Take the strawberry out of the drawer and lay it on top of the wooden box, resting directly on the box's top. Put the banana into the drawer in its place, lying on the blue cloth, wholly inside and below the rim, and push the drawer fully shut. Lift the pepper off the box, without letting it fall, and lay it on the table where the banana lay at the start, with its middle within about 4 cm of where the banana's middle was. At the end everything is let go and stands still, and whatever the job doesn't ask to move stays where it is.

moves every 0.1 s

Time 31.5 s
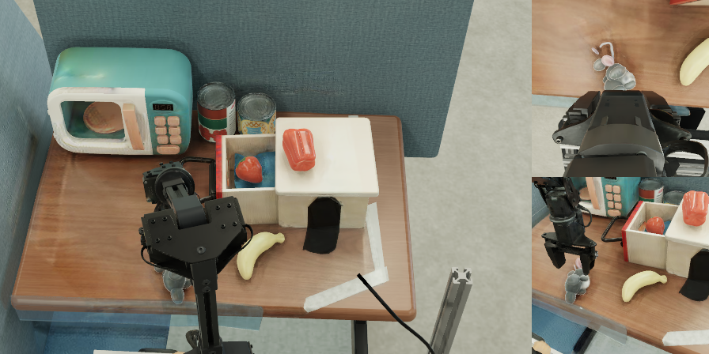C550 R471767432499600491400499495047

R501491502501497500500
R501484500500494501500
R505477507502488502500
R510475513503484503500
R516482519504484503500
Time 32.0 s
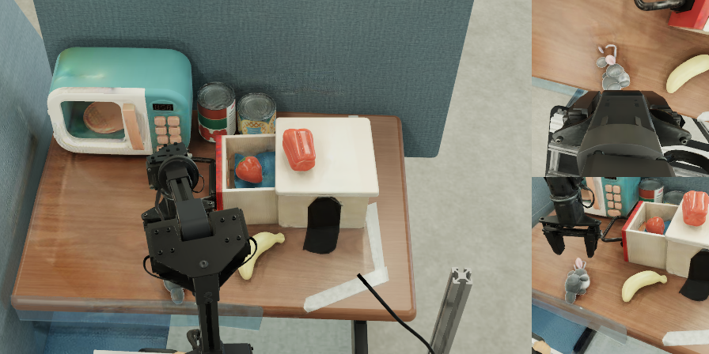C550 R473758436498600494404497473047

R518489522504485502500
R519494523503485501500
R519497524502485502500
R520500525502485501500
R521501525502485501500
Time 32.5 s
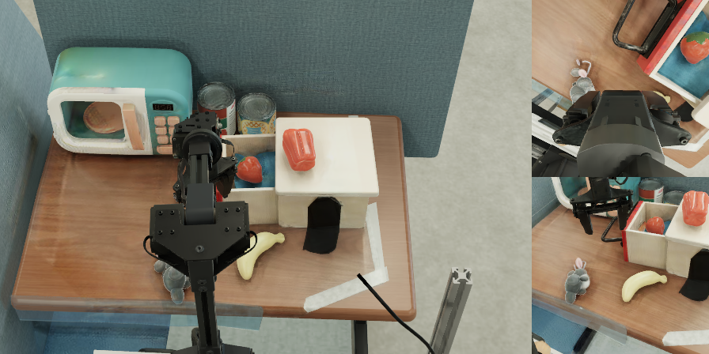C550 R482753449498600504418501443047

R520503525502485501500
R520505525502485501500
R519506524502485501500
R517506521502487501500
R512506515501492501500
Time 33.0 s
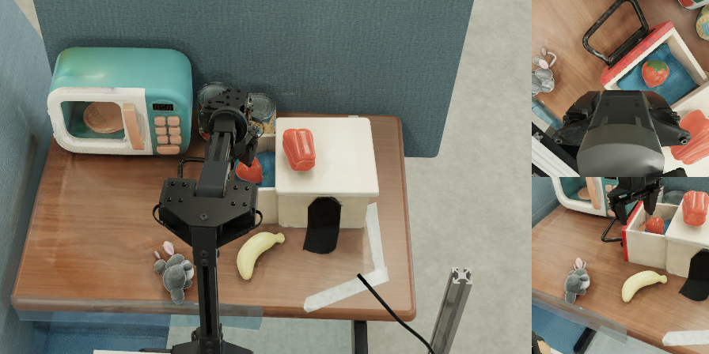C550 R492753461498600508438505422047

R510505512501494501500
R508505512501493501500
R507505510501494501500
R506506508500496502500
R505505506500497501500
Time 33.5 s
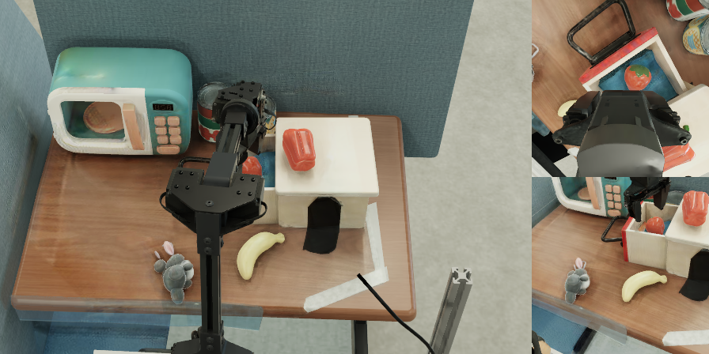C550 R495754467497599511448508415047

R503505504
R503504503500498501500
R504504505500497501500
R505504506500497501500
R503505503
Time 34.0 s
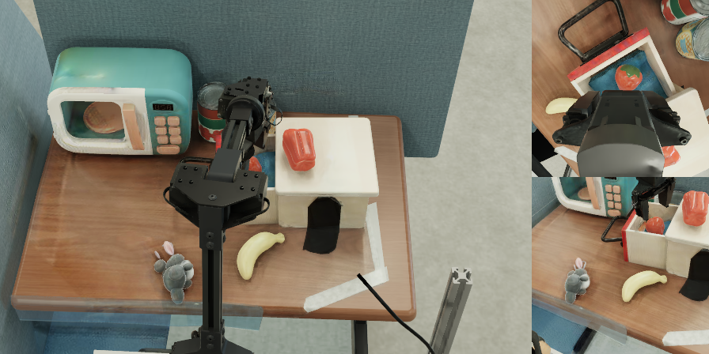C550 R497754469497599512453510412047

R501505500
R500504499
R499503499
R499503499
R499504499
R499504499
R499503499
R499503499
R499503499
R499504499
R499504499
R500502500
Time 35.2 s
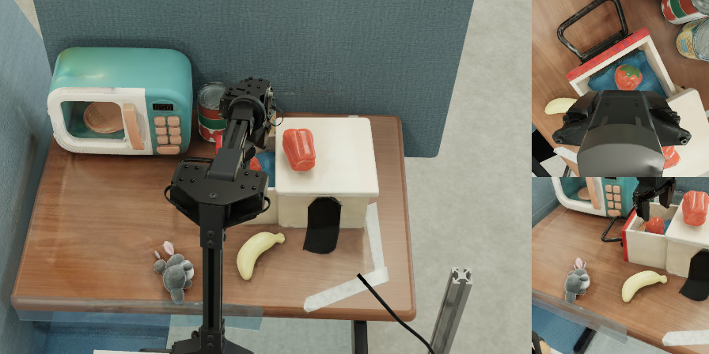C550 R497755469497599512453509412047

R500502500
R500502499
R500502499
R500502499
R500502499
R500502499
R500502499
R500502499
R500502499
R500502499
R500502499
R500502499
R500502499
R499501505
R499501511
R498510509
R496521503
R495524500
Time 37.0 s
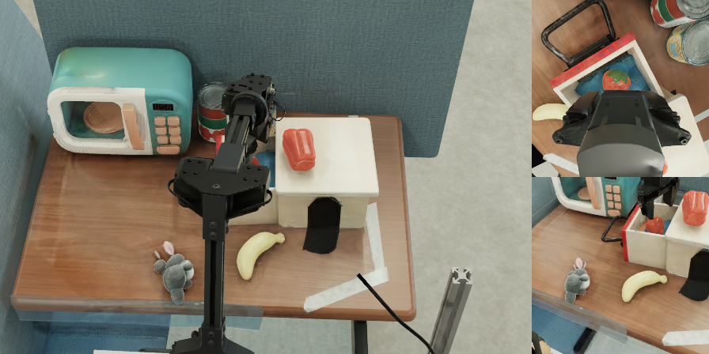C550 R498757474497599515453512413047

R495522500
R496520498
R496516497
R497514497
R497512497
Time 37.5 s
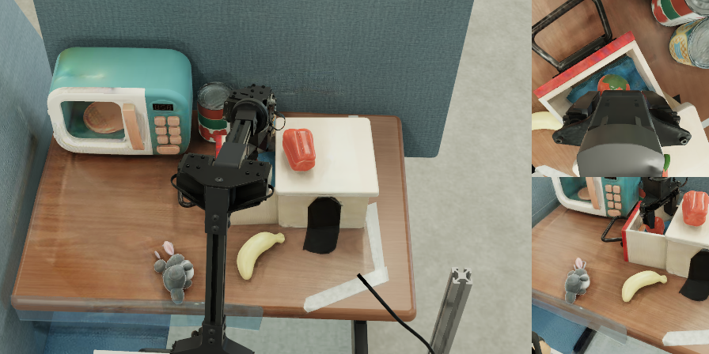C550 R498763475497599515452512413047

R497512497
R497512497
R497513497
R496515496
R497513496498500501481
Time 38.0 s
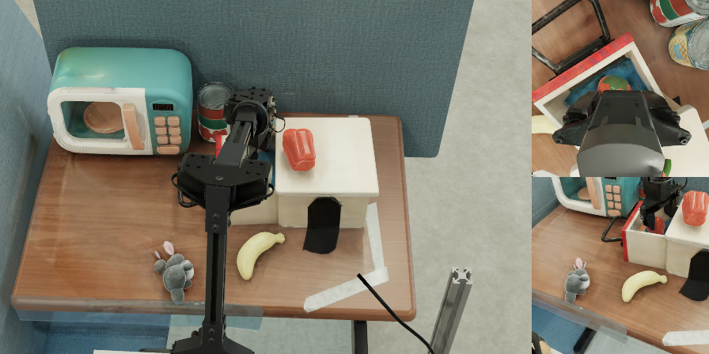C550 R498764476497599516451513414043

R497511496497500501481
R498511496497500501489
R499510497
R498510497
R498510497
R498510497498500500507
R498510497
R498510497
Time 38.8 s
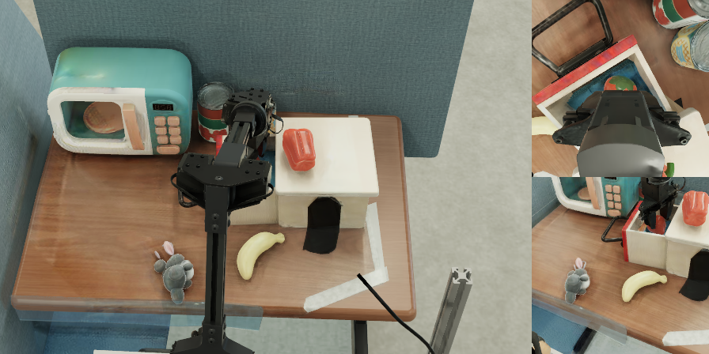C550 R497764476496599516452512413032

R499511497
R499511496497500501500
R499510496497500501500
R498510496497500501500
R498510496
R498510496
R498510496
R498510496
R498510496
R498509497
R499508497
R499507497498500500515
R499507497498500500515
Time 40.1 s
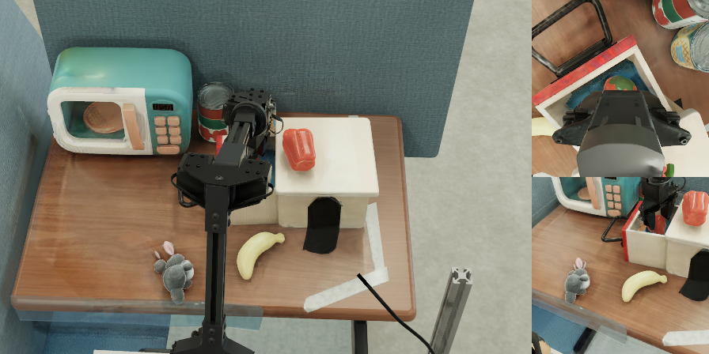C550 R497766475496599515452511413040

R499509497498500501510
R499501498
R500496500
R500497499
R500497499
R500488500
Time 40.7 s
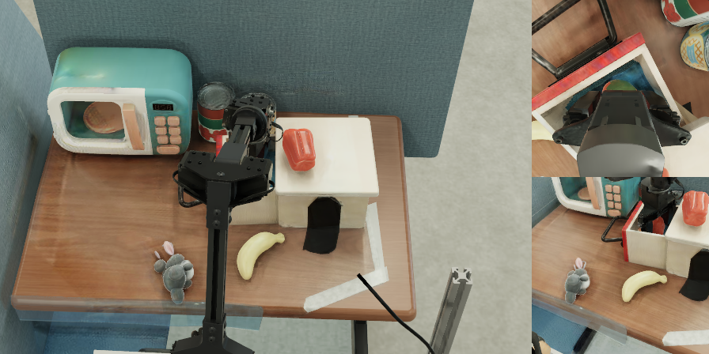C550 R497769475496599513452509413046

R501479501
R502471500
R503467499
R500466494
R495469488
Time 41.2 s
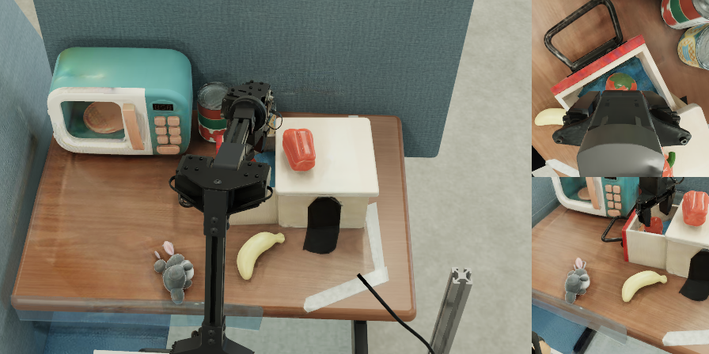C550 R496759473495599512453508412046

R492473483
R490478481
R493484485
R495489490
R496492493
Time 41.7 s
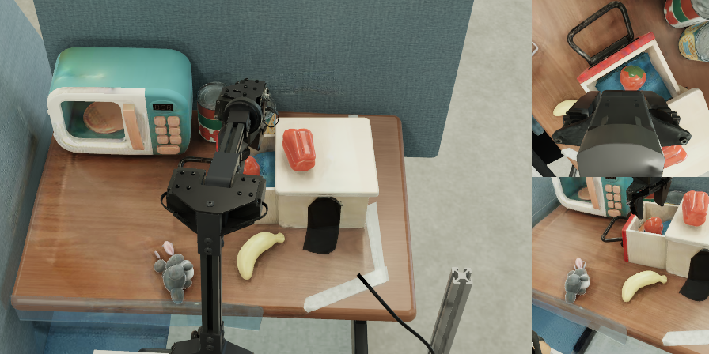C550 R495753467495599513451509413046

R496494495
R497495497
R497495498
R498495498
R498495498
R498495498
R498495498
R498495498
R498495498
R498495498
R498495498
R498495498
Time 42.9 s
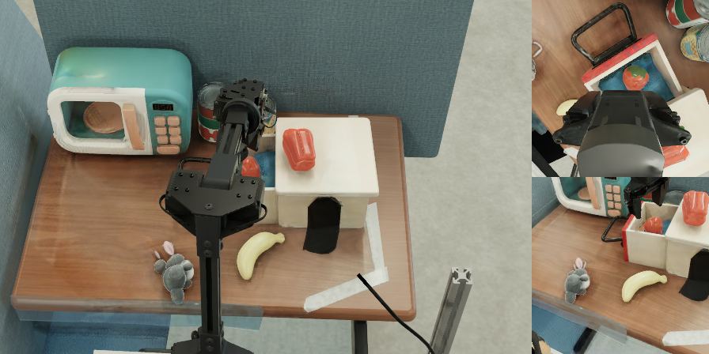C550 R494752466494599513451509413046

R499496499
R499498499
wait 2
R505504508
R510507517
R508506513
R507510511
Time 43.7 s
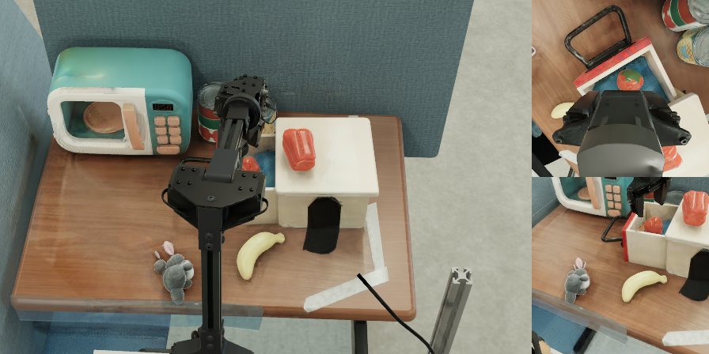C550 R495753469494599512452508413046

R507511510
R508512511
R508510510
R507506508
R505505504
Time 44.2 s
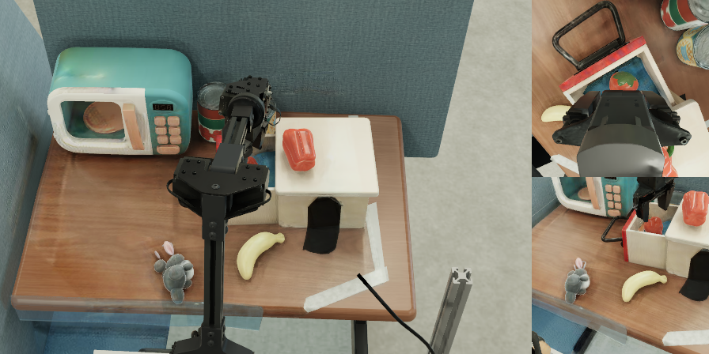C550 R496757472494599511453507412046

R503506502
R503507501
R503508500
R502509500
R502507499
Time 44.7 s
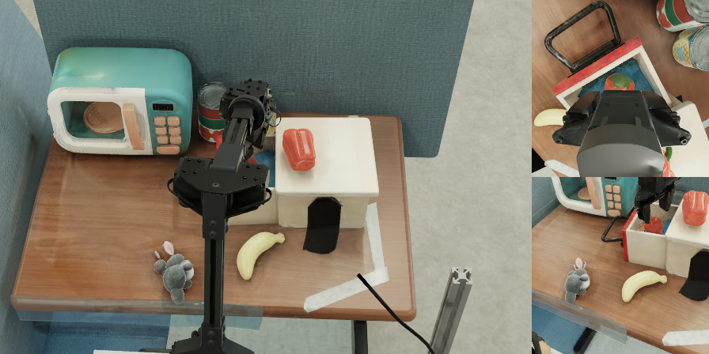C550 R496759473495599513452509413046

R503504500
R503502501
R503503500
R502503501
R502502501
R503502500
R503502501
R503502501
R502502501
R503502501
R503502501
R503502501
R503502501
R502501500
hold
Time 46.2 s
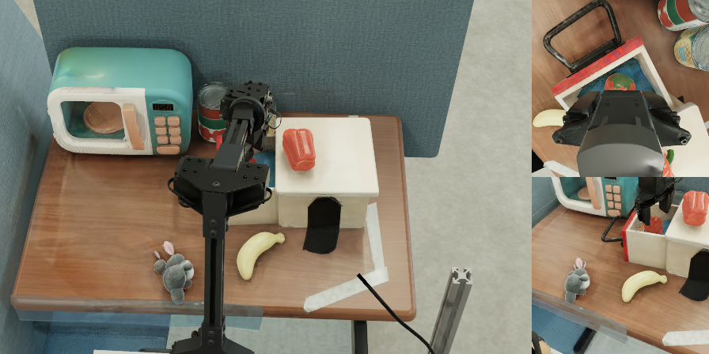C550 R496760473495599513453509412046

hold
R500506501
R499511501
R498513500
R498513500
R499508500
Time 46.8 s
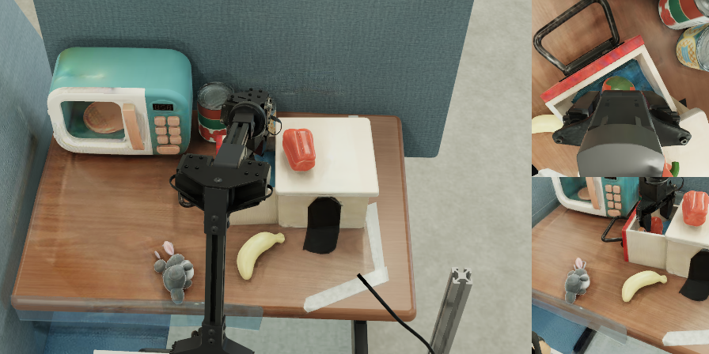C550 R497764474495599514452510413046

R498507500
R497507501
R497508500
R498506500
R497506500
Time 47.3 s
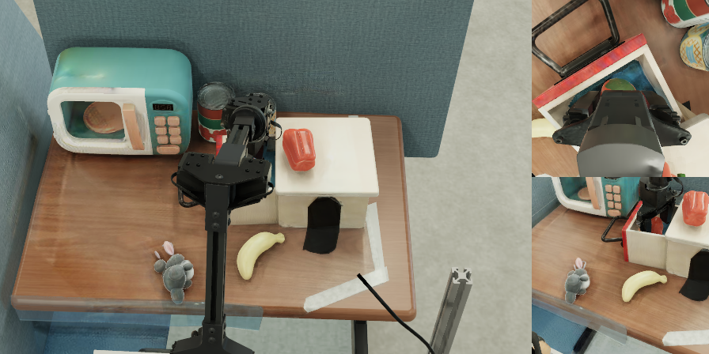C550 R497767474496599514452510413046

R497507500
R498506500
R498503499
R498501499
R498501500
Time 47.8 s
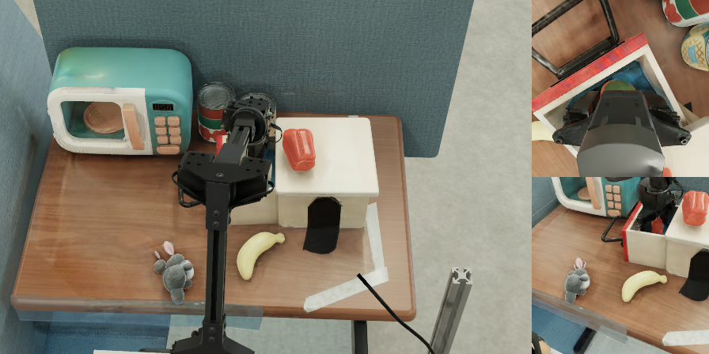C550 R497769474496599514452510413046

R498501499
R498501499
R498501499
R498501499
hold
R498500500
R498500500
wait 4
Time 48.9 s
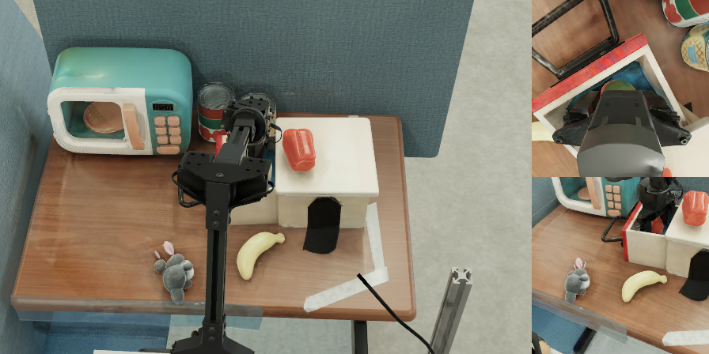C550 R497769474496599514452510413046

hold
hold
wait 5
R500500500500500499482
R501501500500500500482
R500500500500500500489
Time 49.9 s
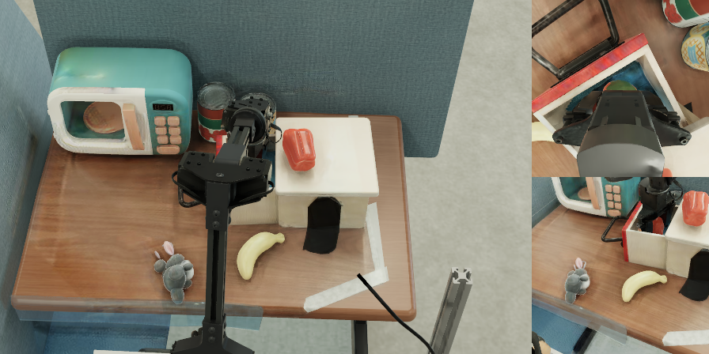C550 R497769474496599514452510413039

R500500499499501500490
R500500500500500500491
R501501500500500500491
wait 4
R500489502
R500478504
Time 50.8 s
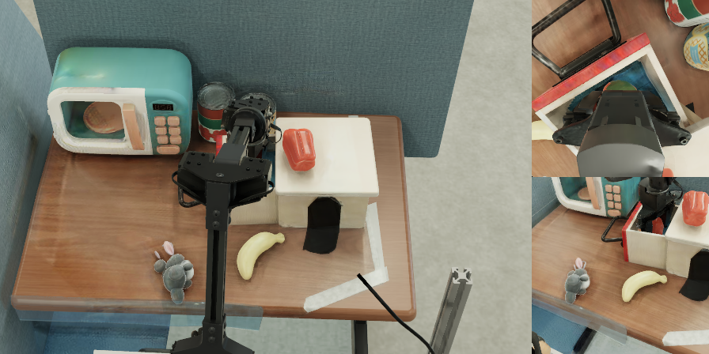C550 R497768474495599511452507413038

R501469501500501499490
R500463500
R504452498503506499490
R508444497503511499490
R517443494503512499490
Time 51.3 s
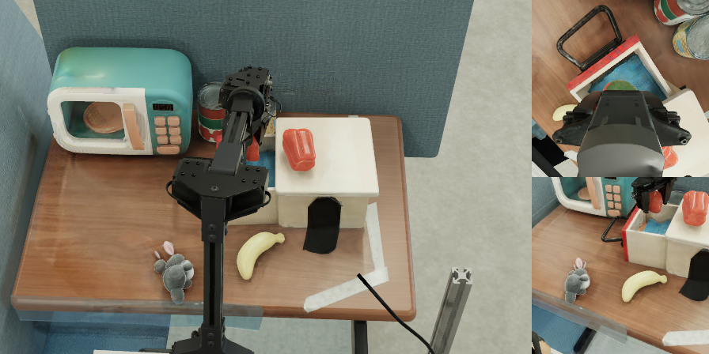C550 R496750471494599509444504417038

R524445492503513499490
R532458490503512498490
R537471490503511498490
R533480491502510499490
R534492492502509499490
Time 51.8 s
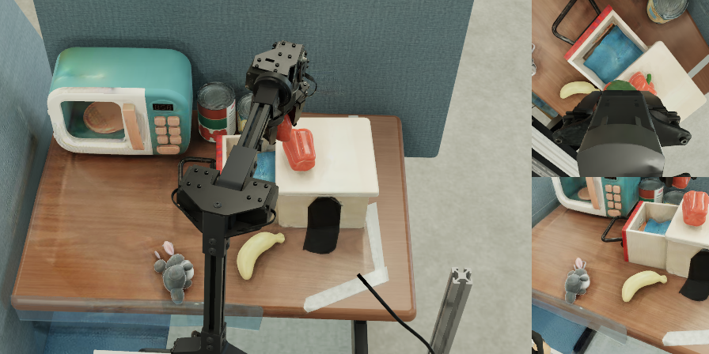C550 R509736467496599511430505429038

R536502491501509499490
R538508489501510499490
R536514490501510499490
R533518490501510499490
R529520491500509499490
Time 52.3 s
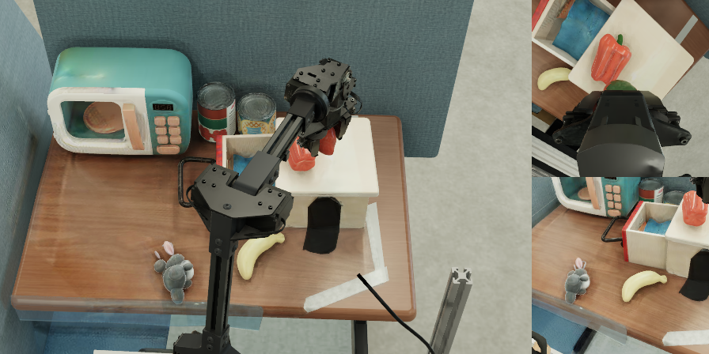C550 R525741463500599515420509441038

R521520493500508500490
R515518495500506500490
R511515496500505500490
R509512497500504500490
R506510498
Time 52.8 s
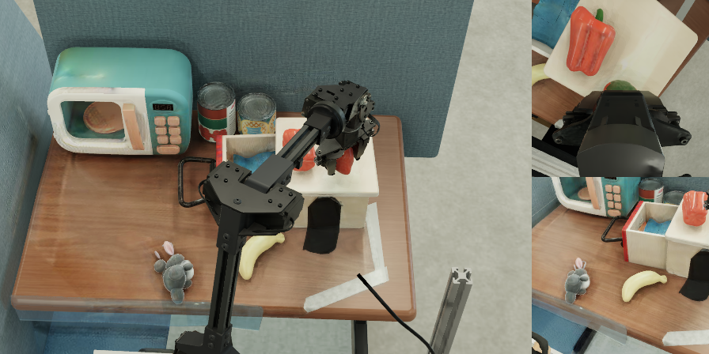C550 R531749462501599514416509446038

R503509498
R502508498
R502507498500502499490
R502505499
R501505499
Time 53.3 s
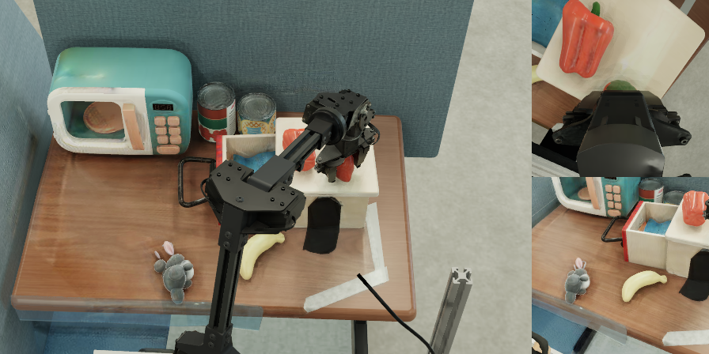C550 R531752461501599514415509447038

R502505499
R502504499500501500514
R501502499500501500510
R501502499500501500507
hold
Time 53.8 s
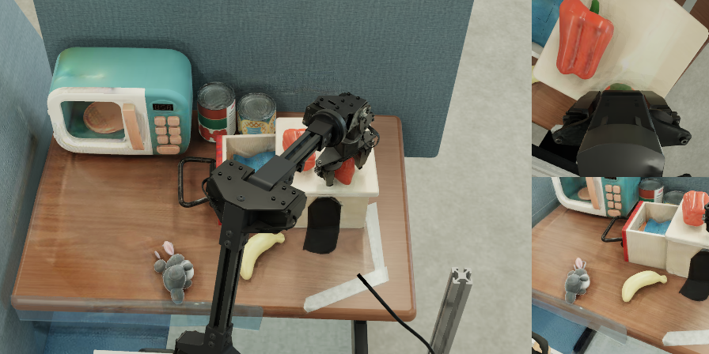C550 R531754461501599514415509447046

hold
R502500499
R502500499
hold
R502499499
R502499499
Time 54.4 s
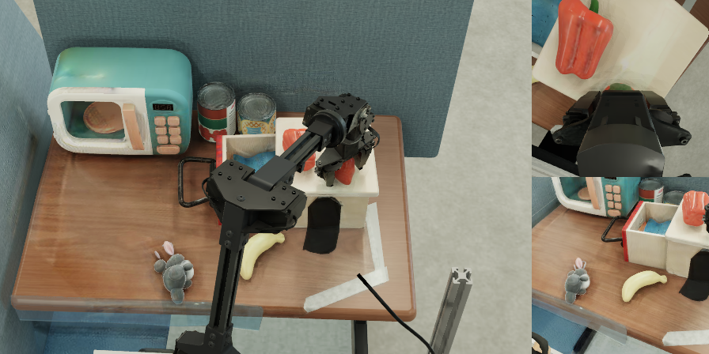C550 R532754461501599514415509448046

hold
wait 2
R501487501
R502474501
R501468499499502500500
R502464498500505499500
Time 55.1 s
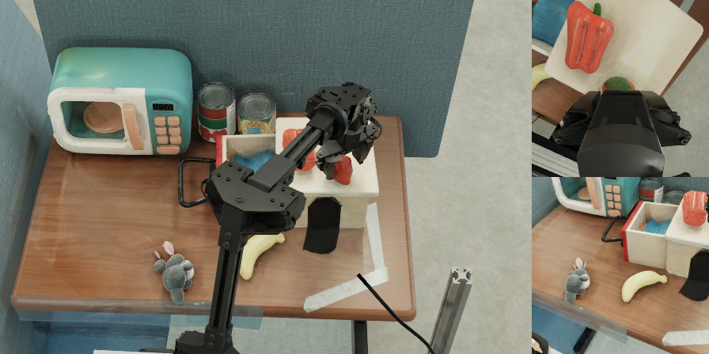C550 R531747460499599511413505450046

R492470494500511499500
R482478491500516500500
R474488487499516500500
R471499485497516501500
R469507486497516501500
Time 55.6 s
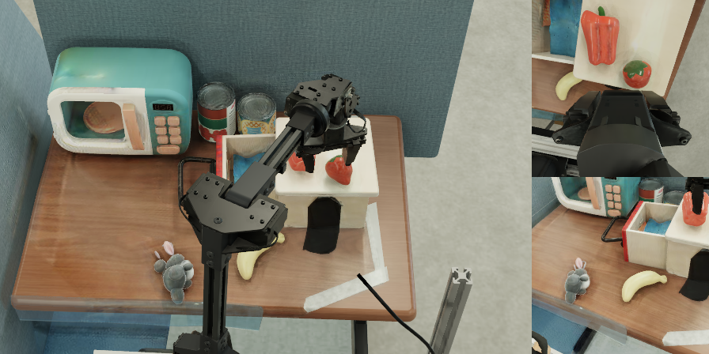C550 R525741455501600509402503479046

R472510488498515500500
R473513489499515500500
R474514489499516499500
R475516489498516499500
R475518490498515500500
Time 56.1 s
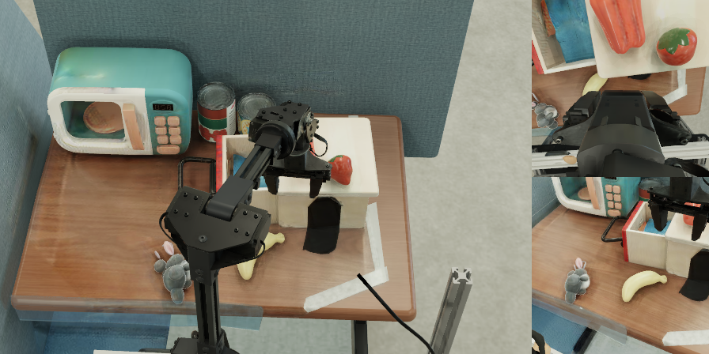C550 R512750448502600505401501517046

R476520490498515500500
R477521490498516499500
R480522492498514499500
R483521493498512499500
R486518494498509500500
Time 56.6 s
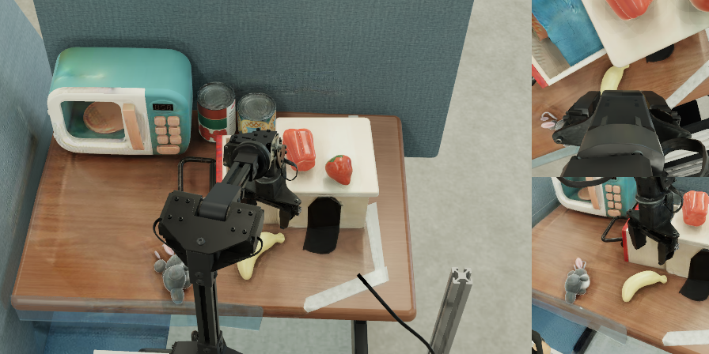C550 R503760445503600503411501545046

R489515496499507500500
R491514497499506499500
R492512497499505499500
R493510498498504500500
R495508498498503500500
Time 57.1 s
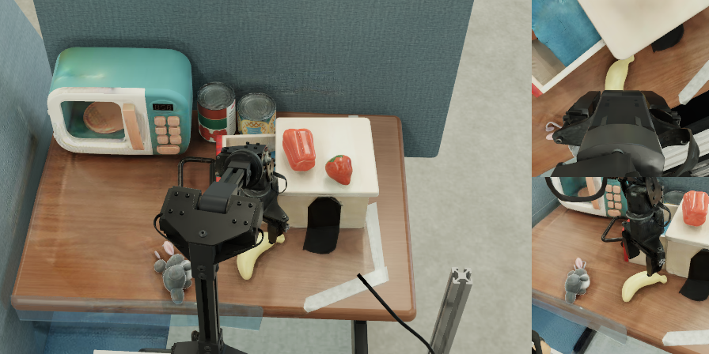C550 R500766443503600501417502556046

R496505499
R497506499499502499500
R497507500500503499500
R497508499499503500500
R497506499
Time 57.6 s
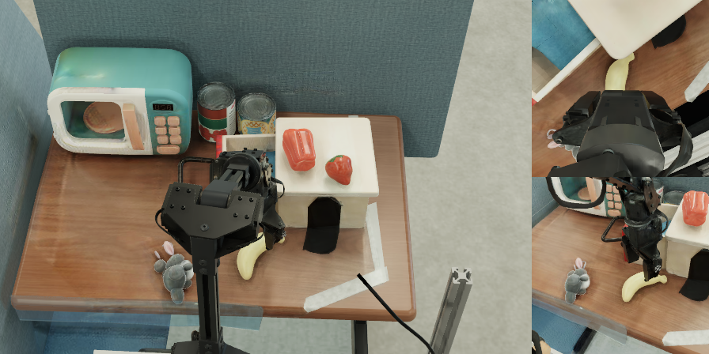C550 R499769443503600500421502561046

R498504500
R498501500
R498501500
R498501500
R498501500
R498500500
R498500501
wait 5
